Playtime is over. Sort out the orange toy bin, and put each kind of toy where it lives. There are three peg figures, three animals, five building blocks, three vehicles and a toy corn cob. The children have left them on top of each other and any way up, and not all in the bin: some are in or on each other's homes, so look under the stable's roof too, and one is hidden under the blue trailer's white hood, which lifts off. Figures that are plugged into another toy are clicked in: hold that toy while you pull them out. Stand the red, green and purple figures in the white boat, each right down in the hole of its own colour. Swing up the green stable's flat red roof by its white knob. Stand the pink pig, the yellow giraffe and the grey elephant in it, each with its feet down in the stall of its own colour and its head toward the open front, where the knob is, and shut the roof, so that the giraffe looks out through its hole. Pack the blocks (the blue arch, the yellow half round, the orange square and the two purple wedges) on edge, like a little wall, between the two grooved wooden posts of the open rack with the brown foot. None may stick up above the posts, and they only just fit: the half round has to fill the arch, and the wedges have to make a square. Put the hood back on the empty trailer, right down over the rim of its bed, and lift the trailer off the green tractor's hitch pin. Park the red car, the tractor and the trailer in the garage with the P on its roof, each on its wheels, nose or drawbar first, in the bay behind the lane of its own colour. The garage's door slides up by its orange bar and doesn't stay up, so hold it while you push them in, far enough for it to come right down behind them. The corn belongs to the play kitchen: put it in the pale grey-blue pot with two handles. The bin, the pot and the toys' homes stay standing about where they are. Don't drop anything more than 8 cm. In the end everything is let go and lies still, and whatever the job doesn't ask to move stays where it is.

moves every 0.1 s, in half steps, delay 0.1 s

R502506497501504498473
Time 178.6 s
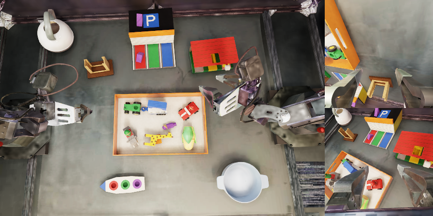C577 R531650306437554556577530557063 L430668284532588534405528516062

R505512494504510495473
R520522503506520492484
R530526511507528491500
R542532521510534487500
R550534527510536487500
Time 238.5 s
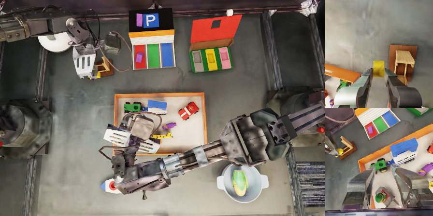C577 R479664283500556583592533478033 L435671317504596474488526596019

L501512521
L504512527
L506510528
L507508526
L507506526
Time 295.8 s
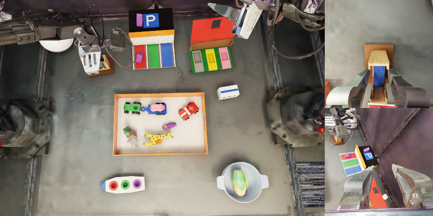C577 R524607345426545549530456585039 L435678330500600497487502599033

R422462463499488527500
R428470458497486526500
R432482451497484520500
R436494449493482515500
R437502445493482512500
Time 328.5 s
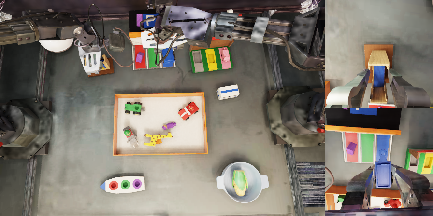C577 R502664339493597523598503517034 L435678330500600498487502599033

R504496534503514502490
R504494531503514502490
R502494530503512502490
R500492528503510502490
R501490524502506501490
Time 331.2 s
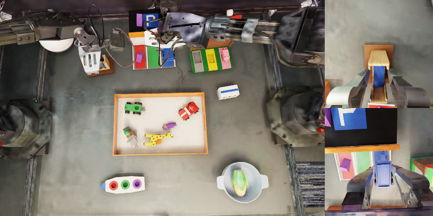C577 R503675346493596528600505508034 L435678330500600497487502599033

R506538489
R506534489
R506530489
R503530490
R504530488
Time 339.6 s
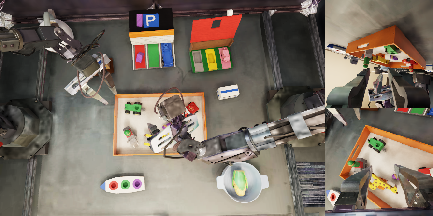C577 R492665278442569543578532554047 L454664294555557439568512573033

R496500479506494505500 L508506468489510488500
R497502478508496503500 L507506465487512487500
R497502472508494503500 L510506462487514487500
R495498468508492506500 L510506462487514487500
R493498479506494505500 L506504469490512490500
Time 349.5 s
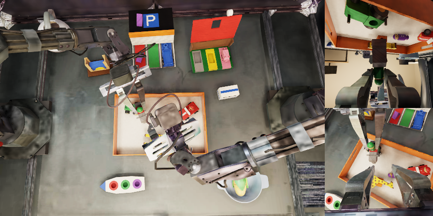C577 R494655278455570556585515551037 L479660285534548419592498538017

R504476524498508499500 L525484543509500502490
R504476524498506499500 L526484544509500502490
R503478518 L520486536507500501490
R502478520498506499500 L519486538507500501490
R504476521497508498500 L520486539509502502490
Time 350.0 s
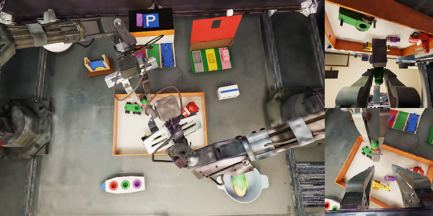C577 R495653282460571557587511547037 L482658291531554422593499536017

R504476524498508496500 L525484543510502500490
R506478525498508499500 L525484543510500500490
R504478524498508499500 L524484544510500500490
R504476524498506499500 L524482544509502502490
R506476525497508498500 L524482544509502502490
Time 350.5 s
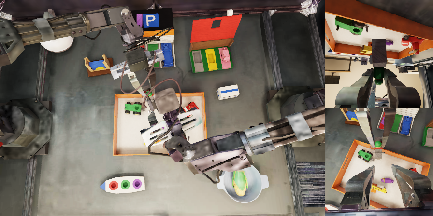C577 R497651286465573559590508543037 L485657297527560425594500533017

R506482528498506496500 L522482543510500500490
R506486531497508498500 L520482542510500500490
R508488532498506499500 L519482541510500500490
R509490527498506499500 L519482538507500501490
R508490522 L517484534506500499490
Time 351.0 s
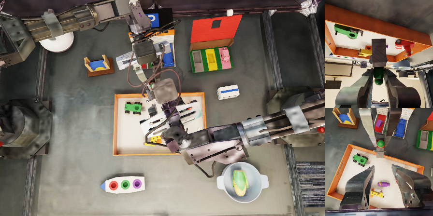C577 R498650291471574560592504539037 L488655303522566428595501530017

R505494519 L511486524
R503500518 L508486519
R502502520 L506486518504496495490
R502504520 L505488517
R502504517 L505488517
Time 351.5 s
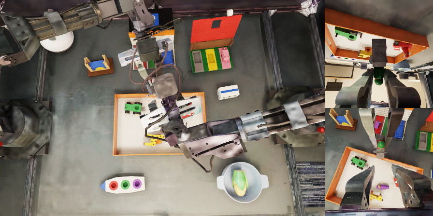C577 R498651293472575560592504538037 L489655305521567429596502529017

R503504515 L504488514
R504506514 L504488511
R503508515 L504488511
R503506515 L502490507
R504508514 L502490507
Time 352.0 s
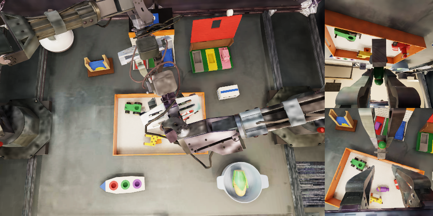C577 R497652295471574560592505538037 L489655307522567430595501531017

R504510514 L502490501
R502512514 L502492501
R503514515 L500494500
R503514515 L500494500
R503516515 L498496499
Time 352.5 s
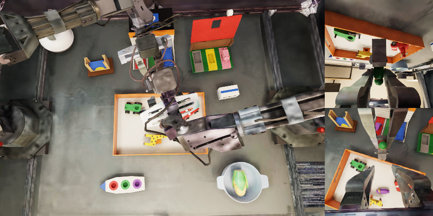C577 R497653297471574560592505539037 L489654307523568430595500531017

R503512512
R501510511
R501510508
R500506510
R499504507
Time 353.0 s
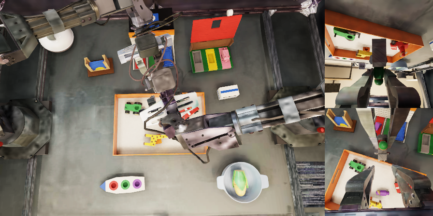C577 R497654297471575560592504539037 L489653307523568430595499531017

R499502507
R499502507
R501502506
R501500506
hold
hold
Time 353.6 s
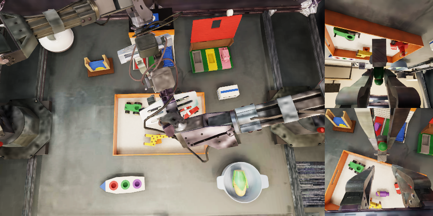C577 R497655298472575560592504538037 L489653307523568430595499531017

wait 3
R499504504498504499500
R498506509496506499500
R493514515494508501500
R491520518493508502500
R490518513494506501500
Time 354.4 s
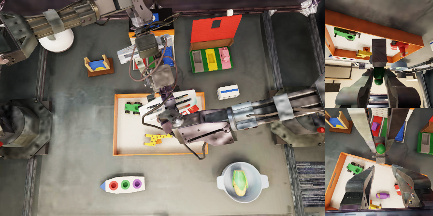C577 R497657300474576560594505535037 L489654307523568430595500531017

R491516508
R492512507
R494512508
R494510508
R494510508
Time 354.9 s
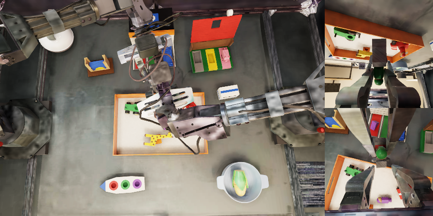C577 R495660303475577559594505533037 L489654307523568430595500531017

R491510508
R492506507
R495500503
R496496499
R496496499
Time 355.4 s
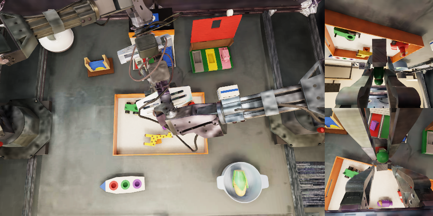C577 R495662304476577559594505533037 L489654307523568430595500531017

R496496499
R496496499
R496498499
R497498500499500502476
R498500499500500500476
R500500500500500500486
R500498500500500500491
R500498500500500500491
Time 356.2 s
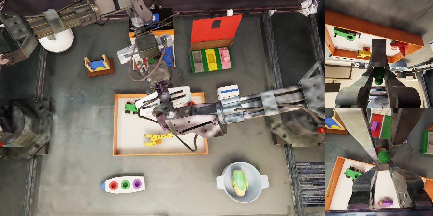C577 R494662304475577559594506533022 L489654307523568430595500531017

R500498500500500500491
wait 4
R501502498
R502504501
R500510503
R502516507
R501524508
R503528510
R503532510 L504496495
R503524505 L502498497
R505522504
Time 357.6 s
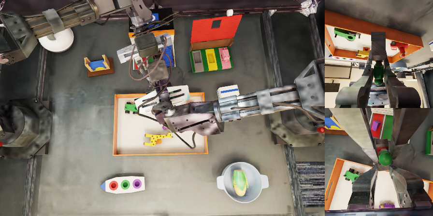C577 R493665305474577558594507533022 L489654308524567430595500532017

R505522507
R505524509
R505520509
R502516507
R505514507
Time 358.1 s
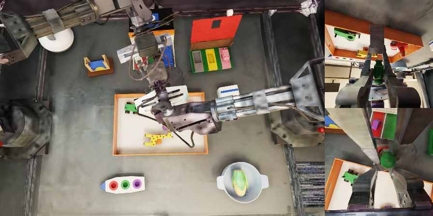C577 R492667306474577558594507533022 L489654308524567430595500532017

R503510502
R503506502
R503506502
R503504502
R503506502
R503504502
R503504502
R504504501
R504504501
R503504500
hold
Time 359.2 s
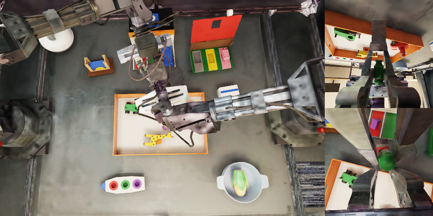C577 R493669307475577559594506533022 L489654307523568430595500531017

hold
R502502497 L503498502
R505504491 L505494504
R510504485 L503488505
R512502479498500499490 L503484505
R514490486497500498490 L499486504
R516478492495502496490 L496490505
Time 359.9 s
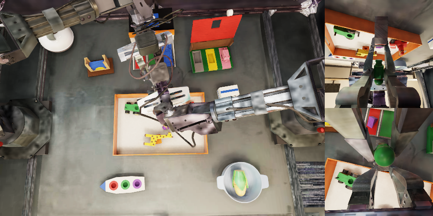C577 R495670306477577559595505531022 L490651308524568430595499531017

R517468501495502496490 L493492505
R518462507495502496490 L494490508
R517462511494504498490 L494486508
R518464517494504498490 L490490510
R519464518496504499490 L487490513
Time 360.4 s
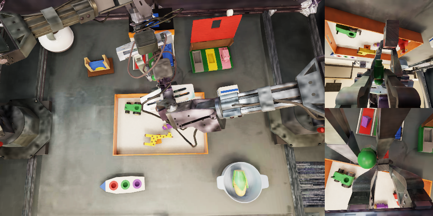C577 R499667307482580557596501529022 L489650308523567430595499530017

R520466516496504499490 L483494515
R520466516494504498490 L480496515
R520468516495504496490 L479500514
R520466516495504496490 L478500511
R519466518 L477502510
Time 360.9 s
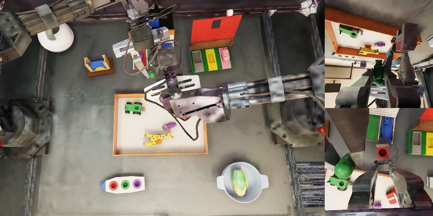C577 R504662311487582555597498525022 L487648309523568430595499531017

R513470513497502500490 L483502509
R514476514496502499490 L480502509
R520480513494502498490 L477504510
R523478519494504498490 L474504513
R525480520494504498490 L474504513
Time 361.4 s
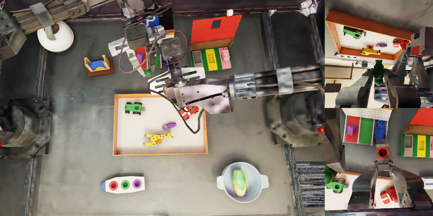C577 R508659315491584553597496522022 L484648310523568430595499531017

R523480519494504495490 L473504512
R523480519495504496490 L473504512
R522480520495504496490 L473504512
R514482511 L480504509
R515490510496502499490 L480504509
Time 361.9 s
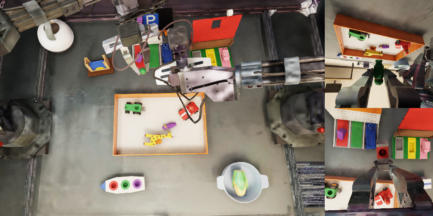C577 R513658320497586551598492519022 L480648312524568430595499531017

R520494511496502499490 L478506508
R523496516494504498490 L477506510
R525496517494504498490 L476504511
R525496517495504496490 L474506510
R528498517495502496490 L476506511
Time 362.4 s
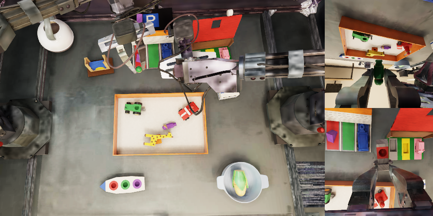C577 R518659323502588548598489515022 L477648313524568431595498531017

R524498514495502496490 L477504510
R520494513 L478506508
R517498511496502499490 L480506509
R514500511496502499490 L478506508
R513500510 L481506508
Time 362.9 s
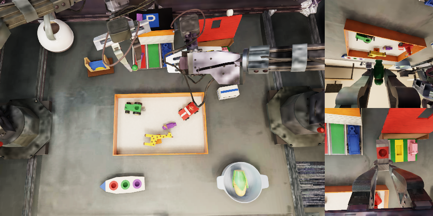C577 R524660327507589546598486513022 L475648314524568431595498531017

R511500509496502499490 L482506506
R509500507 L482506506
R508500506 L482506506
R508502506498500499490 L482506506
R506500505 L485506506
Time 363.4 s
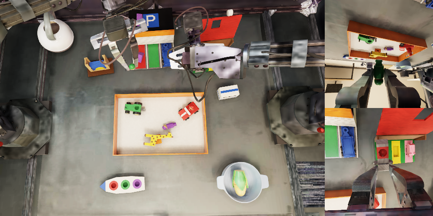C577 R526662329509589544598484511022 L473648315524568431595498531017

R506500505496500499490 L485506506
R506502505 L485506506
R505502504 L485506506
R503502502498500499490 L485506506
R505502504 L486506504
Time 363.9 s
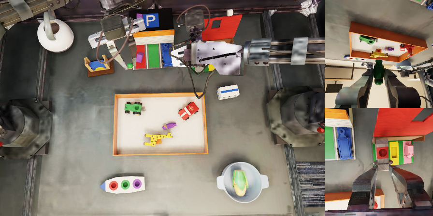C577 R528662331511590542598484510022 L471648316524568431595498531017

L489506504
R503502502 L488508506
R504502501497500498490 L486508504
R506506502 L485506506
R506506505 L485506506
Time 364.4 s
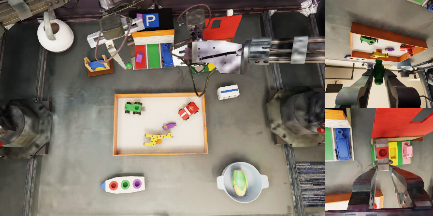C577 R529663332512590542598483509022 L470648316524568431595498531017

R505508504 L485506506
R503506502 L486506504
R501504498 L489506504
L490506503
L490508503
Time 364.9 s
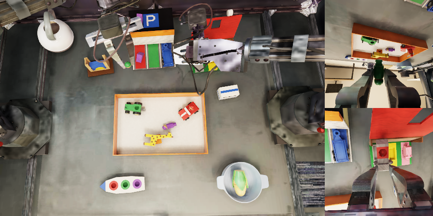C577 R530664332512590541598483509022 L470648316524568431595498531017

L490506503
L493506502
L496504502
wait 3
R501506498498500499490
R504512498
R503524500
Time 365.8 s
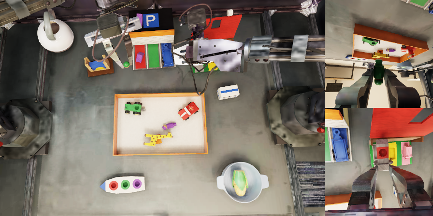C577 R530664332512590541598482510022 L469648317524568430595499531017

R501530498497502500490
R500528500
R502520501
R502516501
R500516503
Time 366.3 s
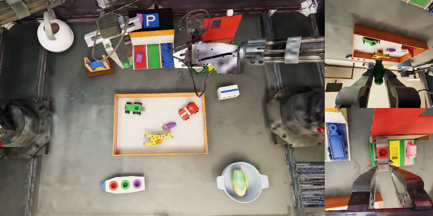C577 R530669332512591540598482511022 L469648317524568430595499531017

R500516503
R502516504
R499512504
R499510504
R499504504
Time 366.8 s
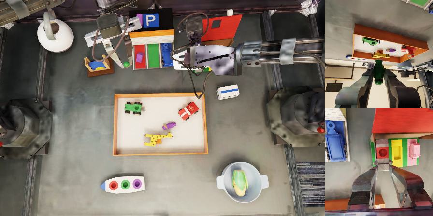C577 R530672332512591539598482511022 L469648317524568430595499531017

R499502504
R499500504
R499498504
R499500504
hold
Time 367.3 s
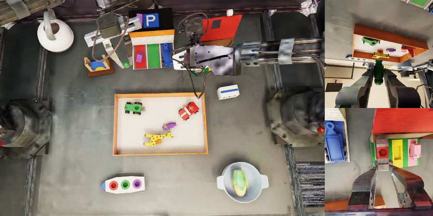C577 R530673332513591539598482510022 L469648317524568430595499531017

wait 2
R497498500
hold
R494496501
R497498500
R497500500
R499504502500500497490
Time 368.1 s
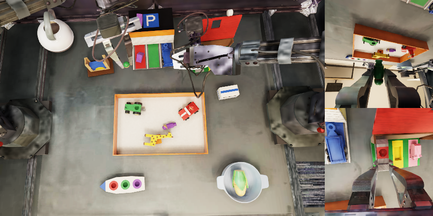C577 R529673332512591540598482510022 L468648317523568430595499531017

R500508500
R501512498498500496490
R504514498497500495490
R504510498
R502506497
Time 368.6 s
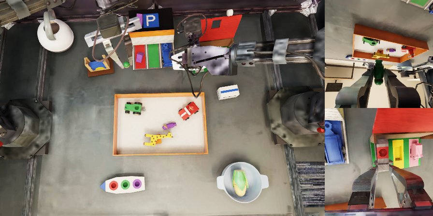C577 R530674332515591539598480509022 L468648317523568430595499531017

hold
R501504496
R496504492
R496504489500498500490
R496500489
R497500490
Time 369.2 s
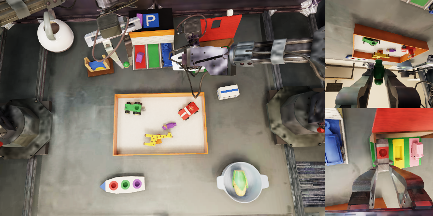C577 R530675332516591538598480508022 L468648317523568430595499531017

R505500494496498505490
R511500499494498508490
R514498501490498515490
R518498507487498520490
R513496506490498515490
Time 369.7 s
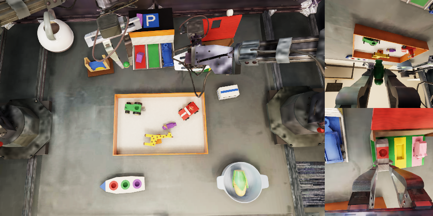C577 R530676332509593535599486510022 L468648317523568430595499531017

R511498506490500515490
R512502507489500514490
R509502507489500517490
R506504505489502517490
R503504502493500512490
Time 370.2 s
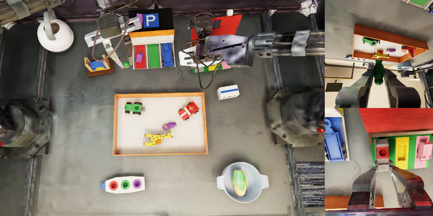C577 R531677332498596527599499511022 L468648317523568430595499531017

R502504501494500508490
hold
R502504497
R501502498
R502504497
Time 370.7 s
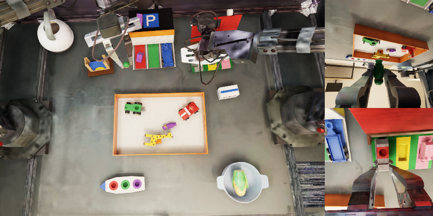C577 R531677333494597524599504510022 L468648317523568430595499531017

R502504497
R502504497
R502504497
R502504497
R502504497
R502504497
R502504497
R502504497
R502504497
R504504498
R503502500
R502504497
R502502497
R504504498500498500515
R504504498500498500515
R504504498498500499511
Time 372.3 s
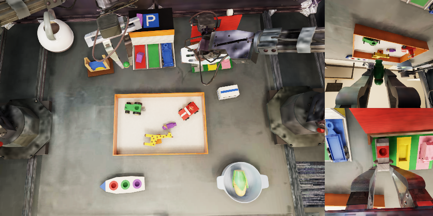C577 R531678333493597524599505510030 L468648317523568430595499531017

R504502498
hold
hold
hold
R500498500 L502502494499500507490
R497498500 L503502487500500513490
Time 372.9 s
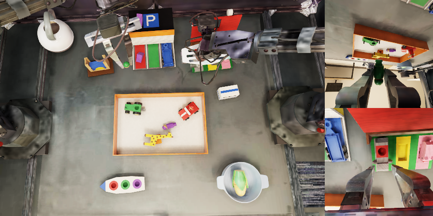C577 R531678332493597524599504510036 L468648317523568430595500531017

R496494499 L500504477499500520490
R496492499 L501504467501500524490
R493490502 L500504464501500524490
R492488501 L496504463502500527490
R493486499 L493502464503500528490
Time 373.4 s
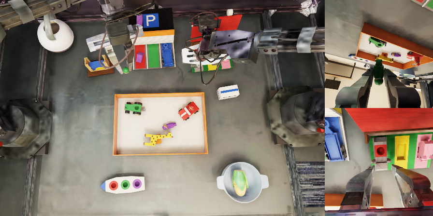C577 R532678332495597523599503510036 L467650312514570430593516534017

R491484498 L491502463502500530490
R490484500 L496500473502500520490
R490480500 L494500475503500518490
R490478500 L493500474505498522490
R490476497 L492500465506498528490
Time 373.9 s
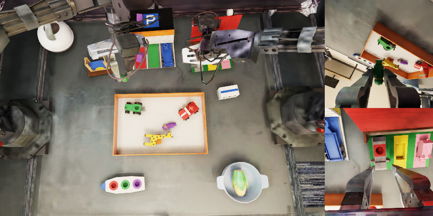C577 R532677332496597523600502509036 L465651307502573431587533537017

R489476494503498505500 L490500461508500529490
R489476491503496505500 L487500462509500530490
R487476490503496505500 L487498464509500527490
R489480481502494504500 L486498466510498529490
R489482476502494507500 L485498468512498530490
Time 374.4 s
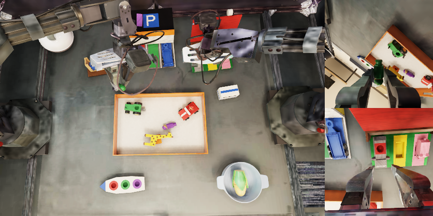C577 R532674331494597524599504510036 L462652300487575435576549542017

R490484474502494507500 L485498470513498526490
R489486468502494507500 L485498468513498526490
R488486467501494508500 L482498468516498528490
R489488468499494507500 L484496472514498524490
R486488469501494508500 L483496473517498524490
